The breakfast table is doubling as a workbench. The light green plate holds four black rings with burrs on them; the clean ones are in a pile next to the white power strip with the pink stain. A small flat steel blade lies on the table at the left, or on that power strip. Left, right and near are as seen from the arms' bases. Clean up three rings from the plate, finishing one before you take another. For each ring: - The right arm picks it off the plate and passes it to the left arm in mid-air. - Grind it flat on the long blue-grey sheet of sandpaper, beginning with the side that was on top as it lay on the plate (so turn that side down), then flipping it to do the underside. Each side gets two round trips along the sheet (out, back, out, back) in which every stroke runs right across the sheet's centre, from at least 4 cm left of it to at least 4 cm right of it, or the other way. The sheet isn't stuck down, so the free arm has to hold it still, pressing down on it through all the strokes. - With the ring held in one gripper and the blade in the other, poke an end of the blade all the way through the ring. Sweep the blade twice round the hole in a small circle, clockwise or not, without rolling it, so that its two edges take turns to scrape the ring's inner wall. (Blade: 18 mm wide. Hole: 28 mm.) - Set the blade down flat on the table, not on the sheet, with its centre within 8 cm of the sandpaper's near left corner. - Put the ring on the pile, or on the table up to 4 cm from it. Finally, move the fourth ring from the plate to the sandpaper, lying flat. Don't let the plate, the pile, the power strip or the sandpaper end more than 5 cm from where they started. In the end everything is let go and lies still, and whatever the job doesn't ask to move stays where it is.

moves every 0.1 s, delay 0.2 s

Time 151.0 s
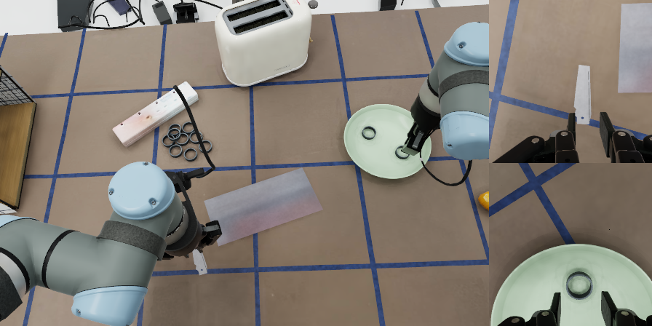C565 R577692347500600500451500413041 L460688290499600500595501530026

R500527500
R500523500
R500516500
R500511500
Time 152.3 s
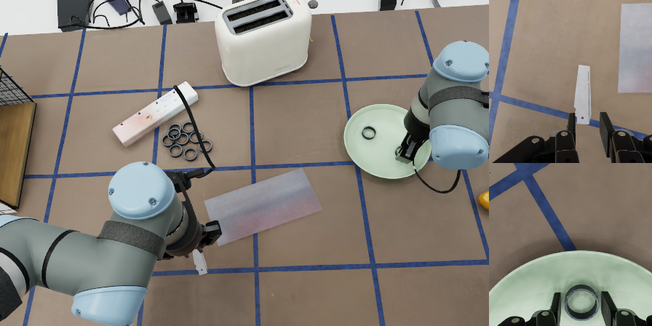C565 R577702347500600499451500413041 L460688290499600500595501530026

hold
R500499500500500500469
R499497500500500500469
R499489500499500501469 L501498502501498498500
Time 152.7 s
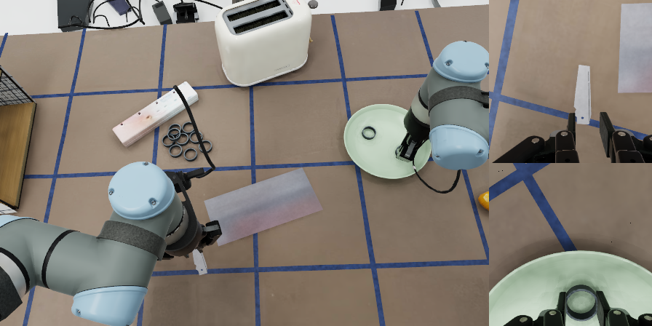C565 R577702347500600499451500413031 L460688290499600500595501530026

R498482499 L503496503503497497500
R490469498499497506490 L507489507508494493528
R483460497499494510490 L510484509513491489528
R468453494498488519490 L515476514519486484528
R456450491497484526490 L519470517524483480527
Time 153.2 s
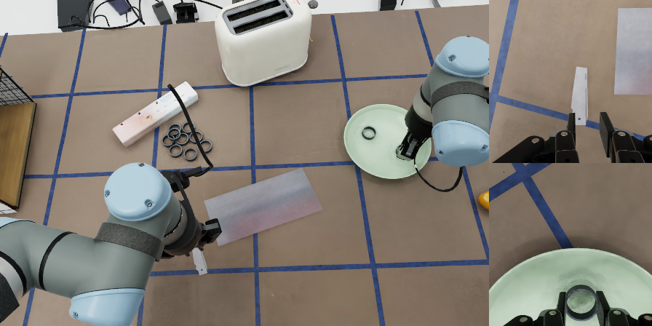C565 R576698346498600498452497413031 L461686291503600504594496533027

R443448488496480534490 L522465520528480476513
R435448486496477539490 L524462521530479475500
R429447484495475543490 L524460521532478473500
R426447484495474545490 L524459521532478473500
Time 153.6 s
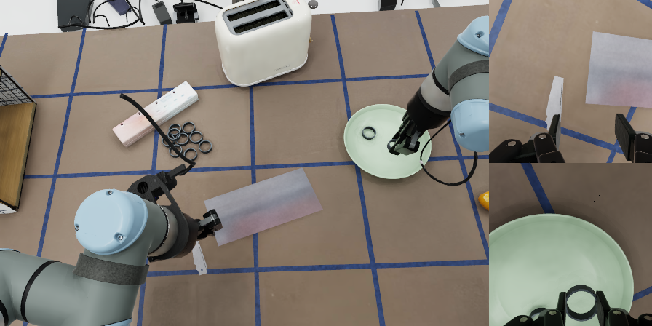C565 R566688344479598494464486408031 L465680295515596523588476542054

R425446483495473546490 L524458521533478473500
R425446483495473546490 L524457521532478473500
R425447483495473546490 L525457520532478473500
R425447483495473546490 L524457520532478472500
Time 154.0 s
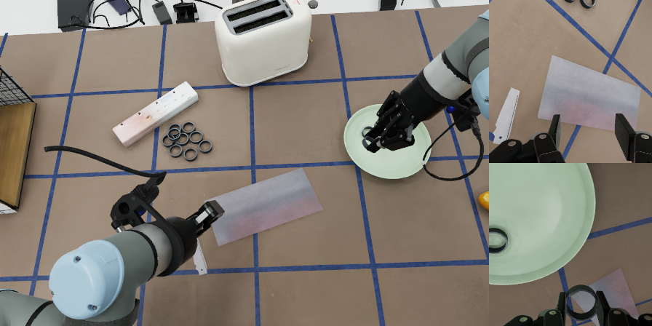C565 R549676340448583481492473404031 L471670301528581551570446546054

R424447482495473546490 L524457519532478472500
R425448482495473546490 L523457519533478472500
R425448482494473546490 L523458518533478472500
R425448482494474546490 L523457519533477472500
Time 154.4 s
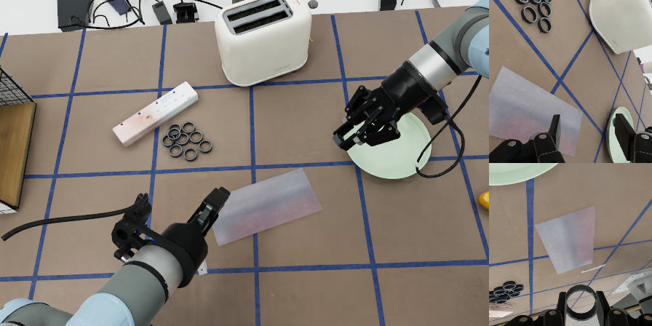C565 R528662335426554460530473408031 L477659308531553579544418537054

R427450482494475545490 L523459519532478472500
R429452481494476543490 L524461519530479473500
R437460480495480536490 L525468520526482477500
R444467479496483529490 L526474522522485481500
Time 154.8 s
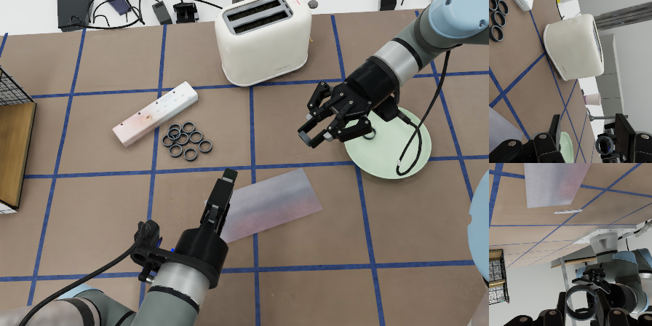C565 R513652331422526443555483418031 L482649313525526593522405521054

R457477481497489520490 L526483522515490486500
R467485484498493513490 L525490522510493491500
R479491488499496508490 L520495517505496495500
R487495492500498504490 L515498513503498497500
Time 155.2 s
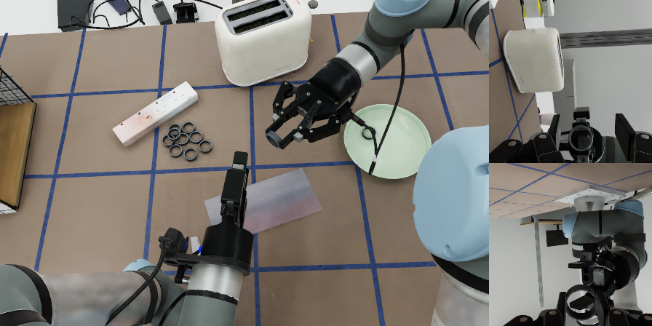C565 R499643326427504431569497427031 L488642318515504599504400504054

R492498495 L510500508
R496499498 L506501505
R497499499 L504501503
R498500499 L502501501
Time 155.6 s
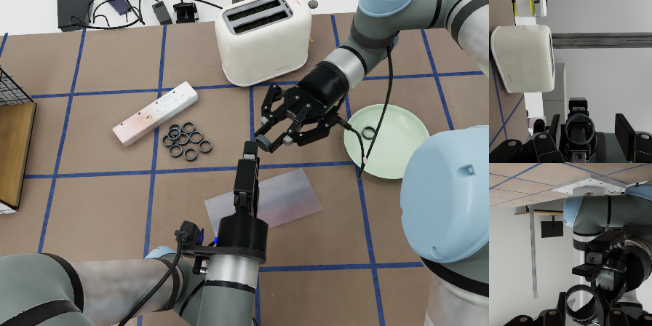C565 R496642324429500430570500429031 L492641321512500599500400500054

hold
hold
hold
hold
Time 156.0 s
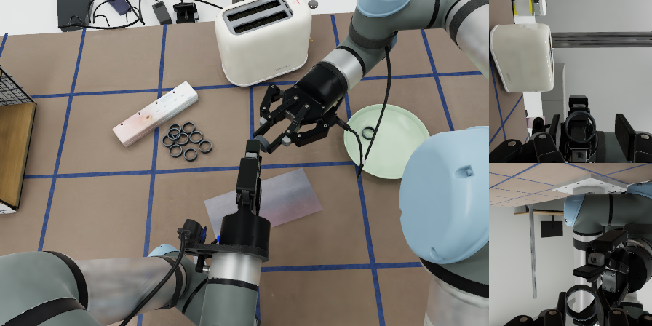C565 R495642324429500429571500429031 L493642322512500599500400500054

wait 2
L500501501
hold
L501502504
L501504507
L502504509501501499500
L502504509
L502503507
L501502506
L501501504501500500460
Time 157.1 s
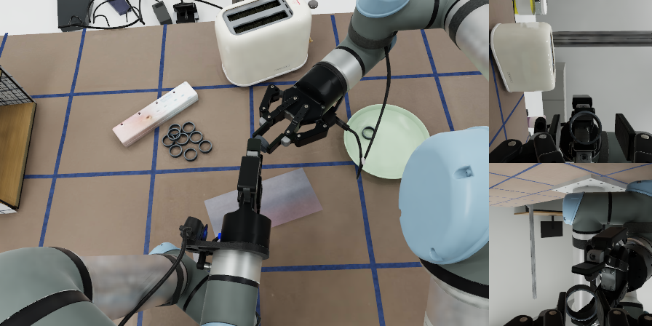C565 R495642324429500429571500429031 L493643324513500599500400500054

L500500503500500500460
L500500502500500500460
hold
L500499501500500500460
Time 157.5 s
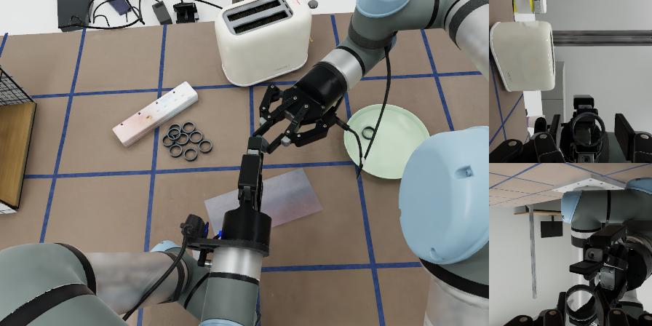C565 R495642324429500429571500429031 L494643324513499599499400499047

L500500501500500500469
L500500501500500500469
L500500501500500500469
hold
